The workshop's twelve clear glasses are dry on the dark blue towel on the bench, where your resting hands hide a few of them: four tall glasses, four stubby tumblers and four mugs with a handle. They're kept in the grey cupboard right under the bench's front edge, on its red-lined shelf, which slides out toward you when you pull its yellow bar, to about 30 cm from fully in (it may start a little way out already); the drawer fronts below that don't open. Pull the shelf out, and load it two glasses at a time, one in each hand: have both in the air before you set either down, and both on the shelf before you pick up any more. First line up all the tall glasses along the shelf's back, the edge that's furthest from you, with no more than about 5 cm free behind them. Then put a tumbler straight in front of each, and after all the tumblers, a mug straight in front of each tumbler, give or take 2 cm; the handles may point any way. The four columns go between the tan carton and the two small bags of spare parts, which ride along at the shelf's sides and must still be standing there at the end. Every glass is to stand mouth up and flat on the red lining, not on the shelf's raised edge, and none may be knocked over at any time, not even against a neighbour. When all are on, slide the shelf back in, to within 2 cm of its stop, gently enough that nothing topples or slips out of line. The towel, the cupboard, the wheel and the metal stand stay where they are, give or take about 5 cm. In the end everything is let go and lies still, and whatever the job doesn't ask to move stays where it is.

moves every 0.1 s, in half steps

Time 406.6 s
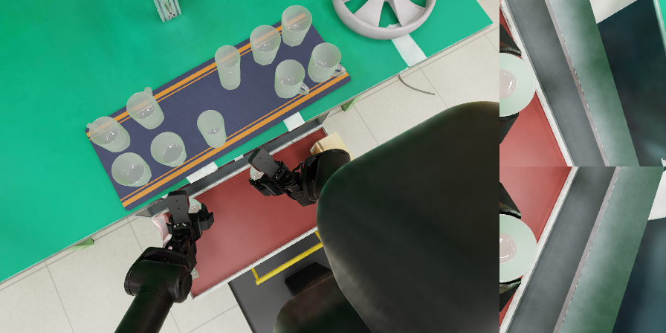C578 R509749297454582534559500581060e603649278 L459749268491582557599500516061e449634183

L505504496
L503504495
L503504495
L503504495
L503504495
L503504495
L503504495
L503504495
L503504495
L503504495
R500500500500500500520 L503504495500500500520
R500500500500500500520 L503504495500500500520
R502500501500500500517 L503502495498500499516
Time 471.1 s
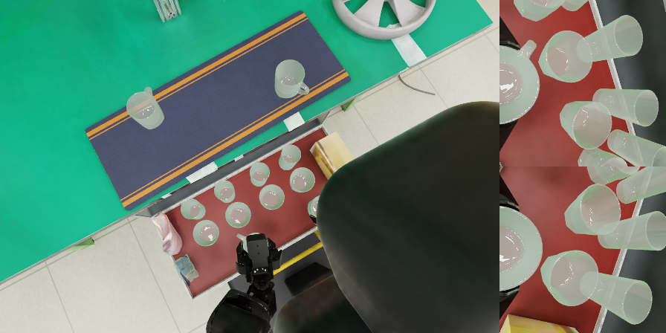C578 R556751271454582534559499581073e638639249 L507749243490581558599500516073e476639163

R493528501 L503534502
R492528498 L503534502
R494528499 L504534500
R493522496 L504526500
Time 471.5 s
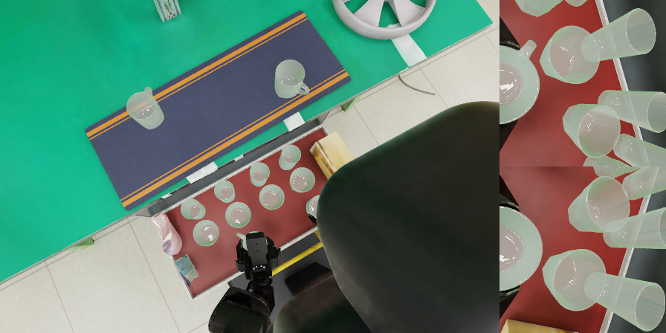C578 R556757272454582534559499581073e634642249 L507755244490581558599500517073e478642166

R492516498 L504520500
R493510496 L505514498
R496508495 L505514498
R496510495 L508514498
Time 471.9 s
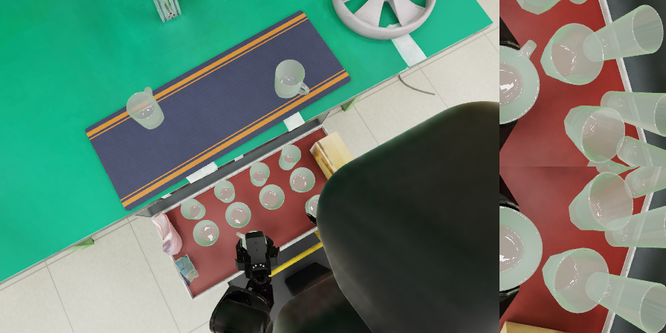C578 R556759272454582535559499581073e632643249 L507758244490581558599500517073e480643168

R495512493 L508516498
R494512494 L506516497
R494508494 L506512497
R496504495 L506506497
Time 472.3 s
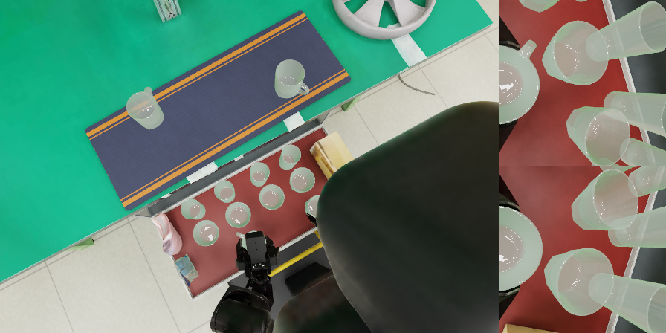C578 R556761272454582535559499581073e631644249 L506761244490581558599500517073e481644169

R494500494 L508502498
R495500493 L508502498
R495500493 L508502498
R495500493 L506502497
R496500495 L505502496
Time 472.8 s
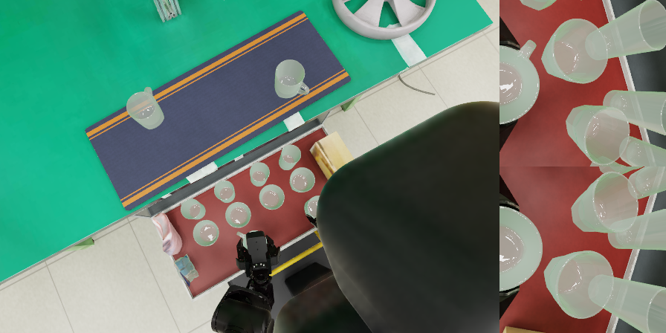C578 R555761271454582534559500581073e631644249 L507761245490581558599500517073e481644170

L502502497
L502502497
L502500497e508498493
L502500497e508498493
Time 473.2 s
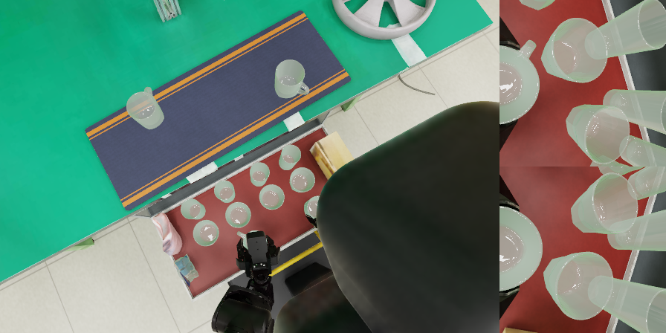C578 R555761271453582534559500581073e631644249 L507761245490581558599500516073e482644169

L502502497
hold
hold
R500500500500500500520 L501500498498500499521
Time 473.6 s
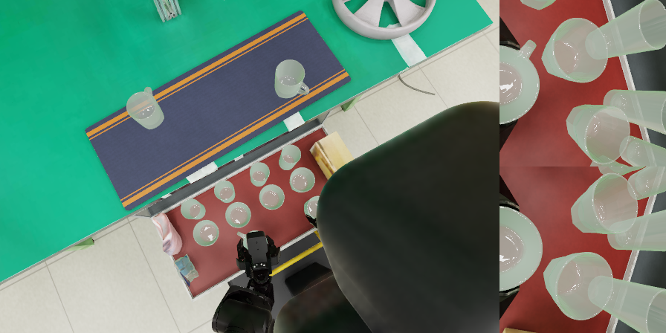C578 R555761271453582534559500581074e630644249 L507761244490581557599500516074e482644169

R502500501500500500520 L501500498498500499521
R502500501500500500516 L499498502500502500516
R502500501500500500505 L496498503502500501505
L495500502
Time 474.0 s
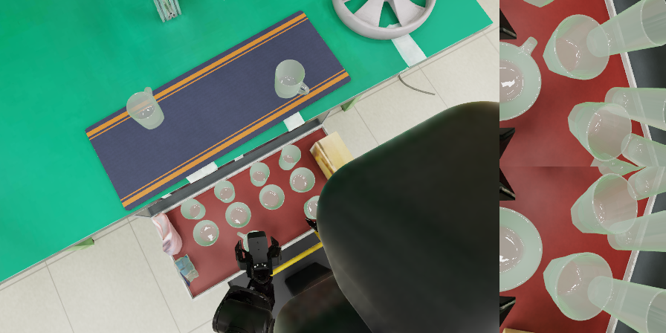C578 R555761271453582534559500581092e631644249 L508761244491582557599500516092e482644169

L496500500
hold
R503494499 L499488497
R504486497 L500476496
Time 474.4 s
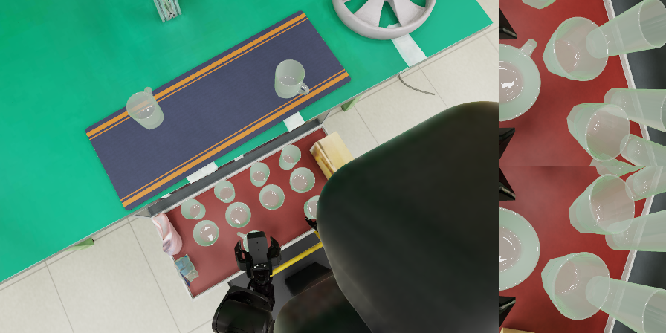C578 R554760271453581534558500581092e632643249 L508759244491581557599500516092e481643168

R507472495 L499448490
R511460492 L499424486
R514444496 L484414507
R513436501 L469416526
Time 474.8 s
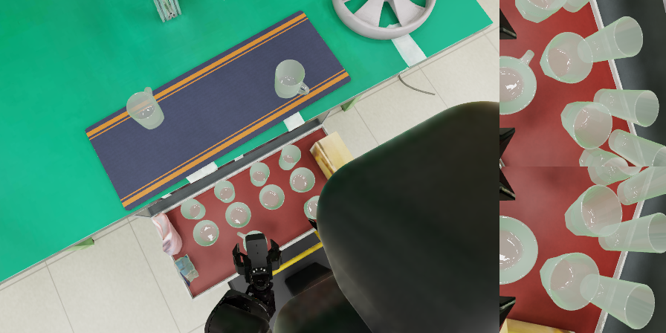C578 R556750271453581534558500581092e638639250 L506745244491582557599500516092e474637161

R506440515 L457422545
R497450526501502498500 L456430546
R489448544 L453424552
R486440554500502500500 L444416560
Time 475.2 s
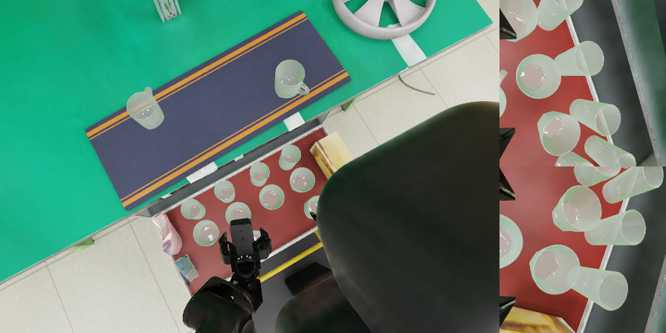C578 R554740276454582533559500581092e644635253 L498731252491582556599499516092e464633161

R484434562 L440412567
R482432565502504501500 L437412568
R482432565 L434412573
R482432565 L432414577e468496528
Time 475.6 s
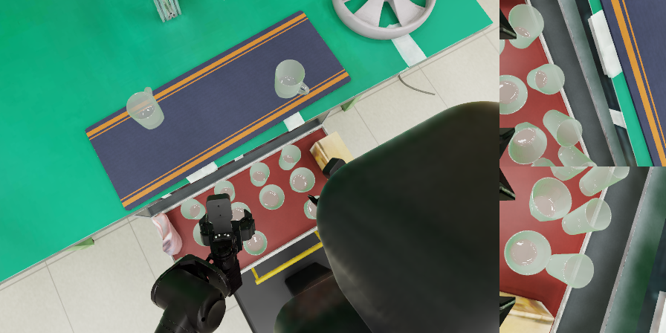C578 R551728285454582533560501580092e647633258 L488717262492583556599499516092e456630164

R481434567 L432422577e475502532
R481436567504502500500 L435430571
R483442564e497502519 L445446561
R483446559503504499500e493504517 L455458553
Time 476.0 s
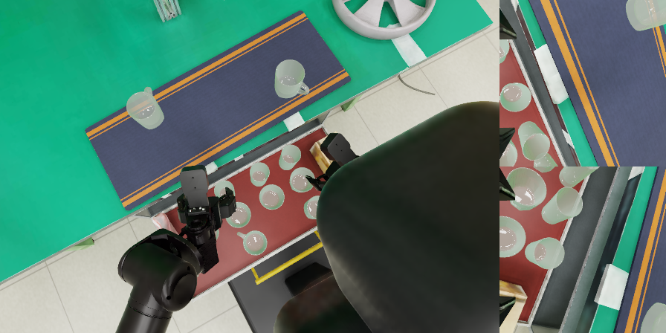C578 R548715298455582534561500579092e648632265 L476703276491582557599499516092e451631171

R481448556 L462466543
R479448559 L461468542
R479448562 L461470542
R481450563503504502500 L460470544
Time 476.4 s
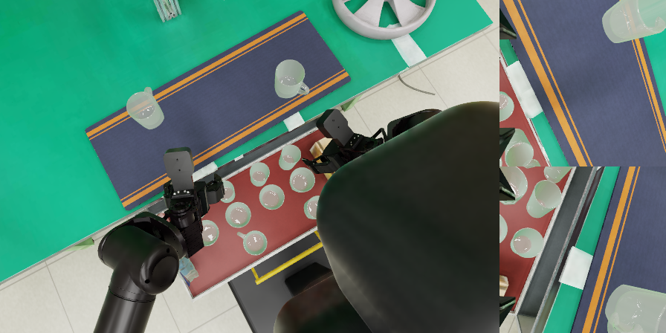C578 R544706308455583535562501578092e645633269 L469697283491582557599499516092e448631177

R478450564 L461472545
R479452562 L460472547
R477452565 L461474545
R479452566504504500500 L461474545
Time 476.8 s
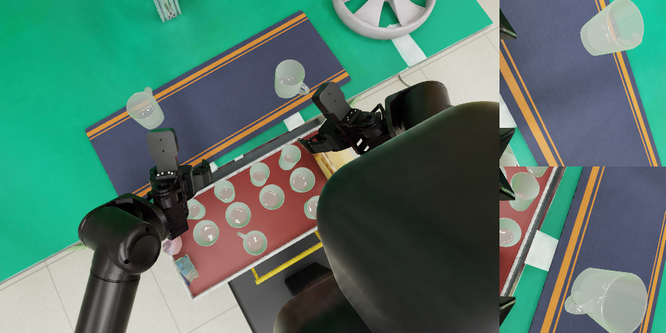C578 R540697318456582535563501578092e641635275 L462692291491582557599500516092e446632184

R480456564 L459476548
R479458562 L457474552
R481464558 L456474555
R483466555 L455474557
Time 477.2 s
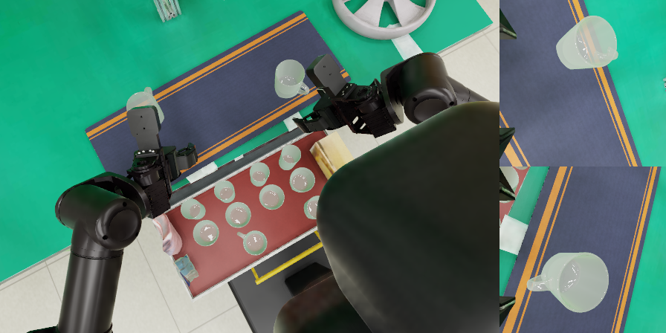C578 R537690328456582536563500577092e635637282 L454688301491582557599500516092e443632193

R483468550502504501500 L455476557
R483468552 L455478557
R483470550 L455478557
R485474547 L457478552
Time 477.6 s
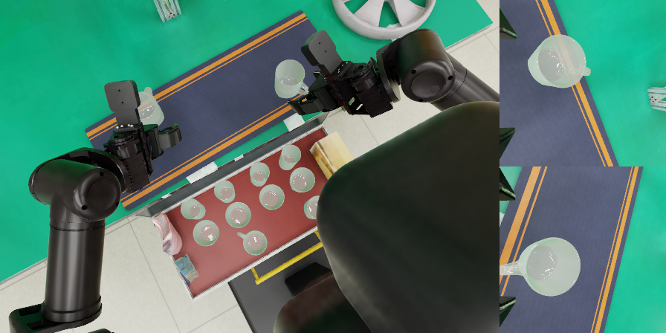C578 R533685337456582537564500577092e629638287 L445684311491582557599500516092e441630203

R490480534 L473484536
R493484526 L477488529
R494488524500502500500 L481492526
R495490522 L479490525
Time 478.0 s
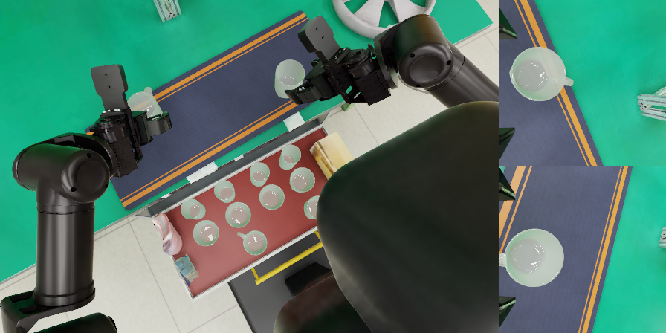C578 R532682342456582537565500576092e626637291 L441682317491581557599500516092e439628209

R495490518e498486524 L487490520
R497492514e502484526 L489494517
R500496512 L493496512
R500498509 L492498510
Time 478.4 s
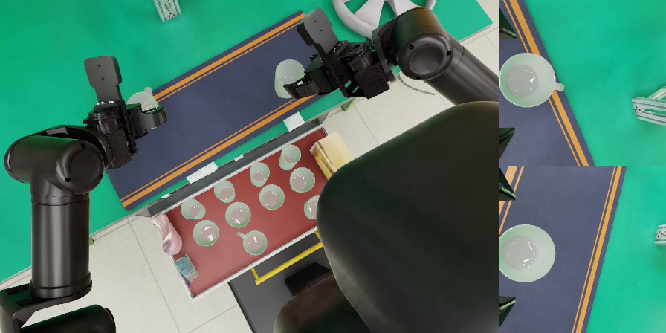C578 R531681344456582537565500576092e626636294 L439681319491581557599500516092e439627212

R498498508 L492498510
R498498508 L491496511
R497498505 L493496512
Re504490514 L495498509
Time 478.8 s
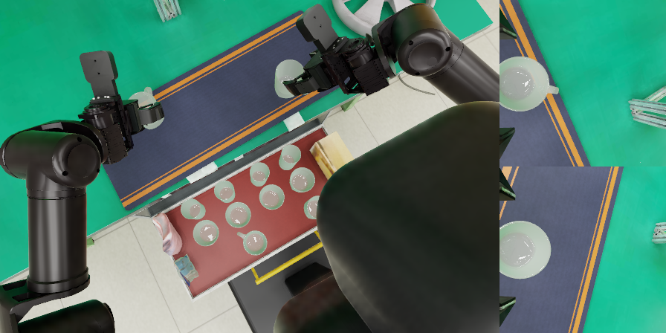C578 R531680345456581538565500576092e625635295 L437680321491581557599500516092e438626213

Re505490512 L498500503
R504502505
R503500504
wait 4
R498508503 L501508503
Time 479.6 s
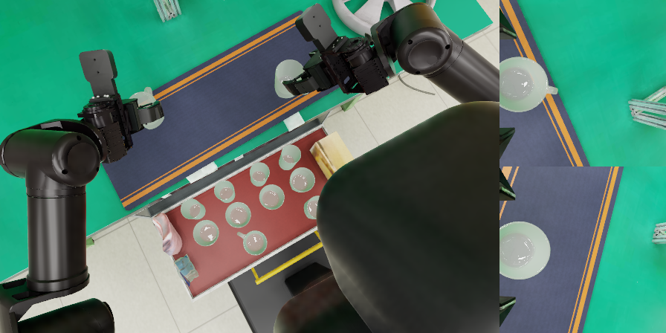C578 R530680346456582538565500576092e626634296 L437680322491581557599500516092e439626214

R497516505 L501516507
R489532508 L501532514
R484546512 L498544520
R480552512 L500550521
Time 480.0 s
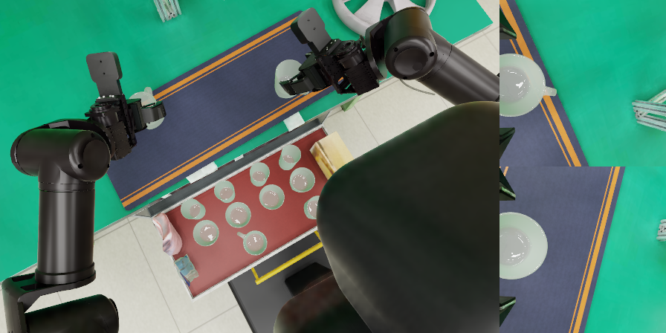C578 R529686348456582538565499576092e625635296 L436686324490581557599500516092e440627215

R479552509 L499550522
R483538506 L499538518
R487526502 L500526512
R492510502500502500470 L499510506500500500469
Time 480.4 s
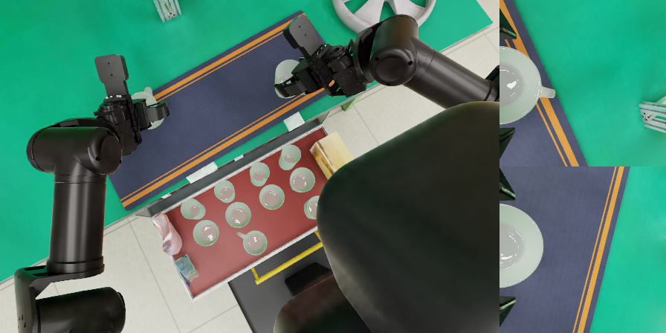C578 R526694350457582538566499576089e622636297 L436694327491582557599500516089e441628219

R495504497500500500470 L501502503500500500469
R497500498500500500476 L499498502500500500478
R498500499500500500489 L499498502500500500490
R498500499500500500489 L499498502500500500490
R498500499500500500489 L499498502500500500490
R499490497 L500490500
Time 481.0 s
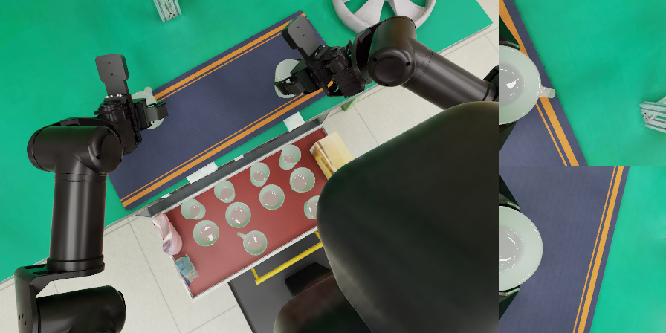C578 R526694350457582538566499575073e621636297 L436694328491582557599500516072e441628219

R499482497 L500480500
R500462496 L502460497
R504444493 L501442494
R503450495 L500448496
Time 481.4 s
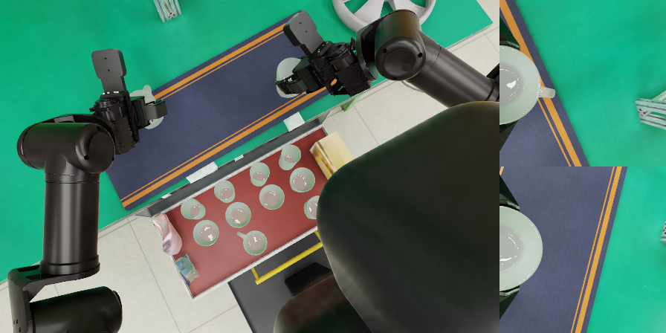C578 R526687348457582538566500575073e622636297 L437687326491582556599500516072e441627218

R504466497 L500464496
R504484500 L500484496
R503492504 L498492499
R503496504 L497496501
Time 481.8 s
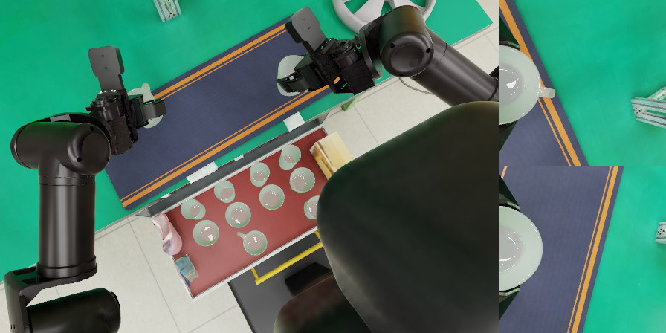C578 R527685348457582538566499575073e622636297 L438685326491582556599500516072e440627218

R501498503 L497496501
L497496501
L497496501
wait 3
R499500490 L506500490
R499500481500498500490 L510500478
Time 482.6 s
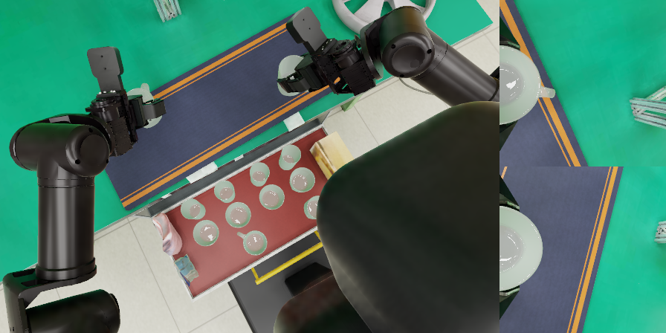C578 R527684347457582538566499576073e623636296 L438684325491582557599500516072e440627216

R502502460500494500490 L520502456
R501504445500492500490 L527504439
R502508435498492499490 L531506432
R501510432498492499490 L531508432
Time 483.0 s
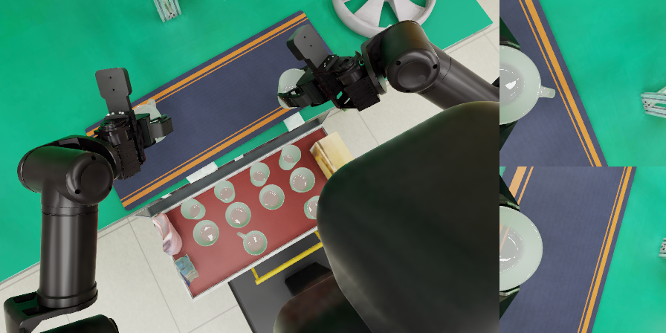C578 R527684338455582537562499578073e625637293 L442684315491582557599500516072e440629207

R501510432498492499490 L532506433
R501510432498492499490 L532504433
R500512434500492500490 L532504433
R500514434500492500490 L531506432
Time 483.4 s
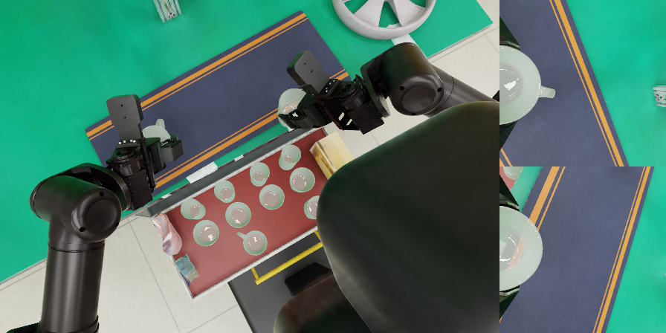C578 R527686325453581534558499582073e629638288 L449684301491582557599500516072e441629193

R502518430498492499490 L532506431
R504518431498492499490 L532506431
R503520433498492499490 L532508431
R503520433498492499490 L532510431
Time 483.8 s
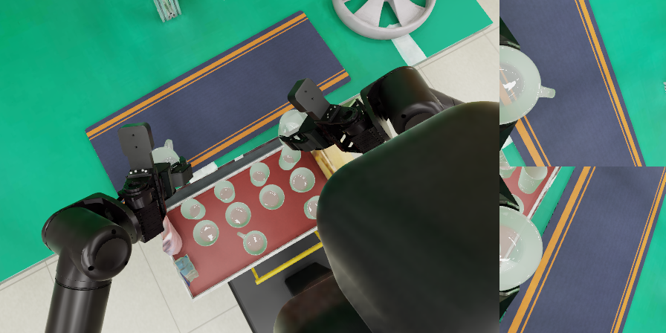C578 R527689313452582532554499584073e632638283 L455684288491581557599500516072e441626181

R503524433498492499490 L534514430
R503526433498492499490 L532516431
R501528432498492499490 L532522431
R501530432497490501490 L533524432
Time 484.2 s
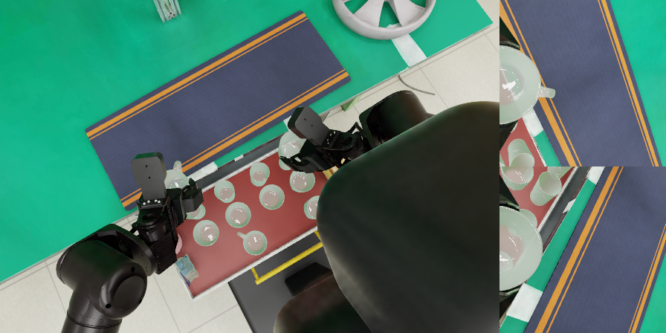C578 R527693301450581530550499587073e634638279 L460686276490581558599501516072e443620169

R503532433496490500490 L534528430
R506534435497492498490 L534530430
R503536437498492499490 L534536430e523472446
R504540436498492499490 L535540433e525476450
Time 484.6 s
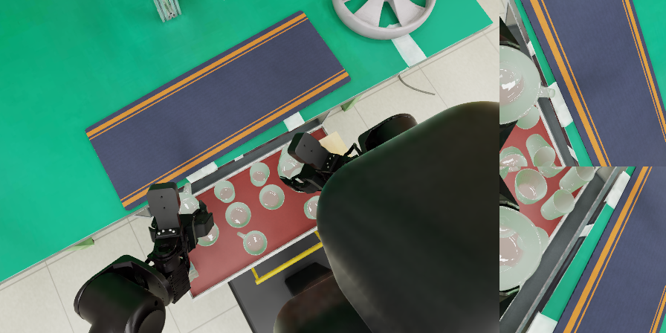C578 R528699291448581527545499589073e636638275 L466692264490581558599501516072e445614159

R505542437497492498490 L534542434
R504542438497490498490 L533542436
R504544443498490499490 L533548436
R506546444498492499490 L532552438
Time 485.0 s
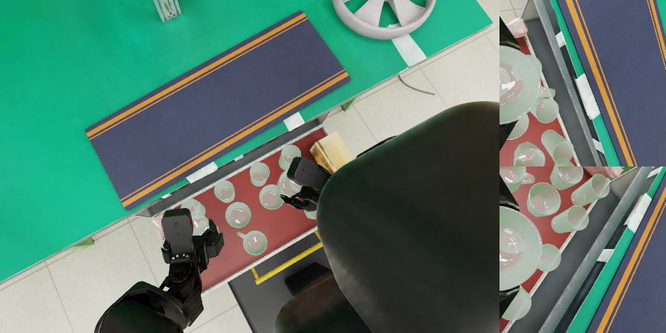C578 R528706282447581524540499592073e637638273 L470698255490581558599501516072e449611152

R506548444497492498490 L530556439
R506546444497492498490 L529556443
R502546446498492499490 L527558444
R503548445498492499490 L528558445
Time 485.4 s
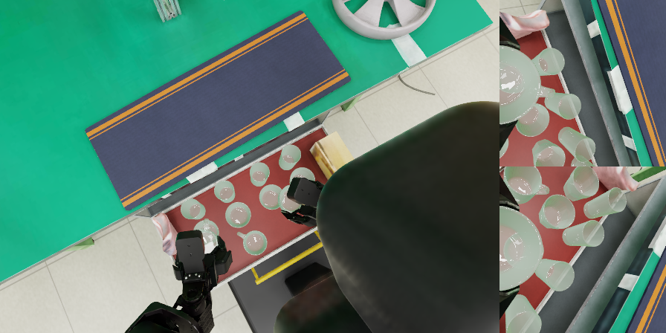C578 R529716272446582521535499594073e637639270 L475709244490581558599501516072e454610148

R503548445498492499490 L527558447
R503546445498492499490 L527560447
R504548447498492499490 L525560450
R502550451498492499490 L525560450
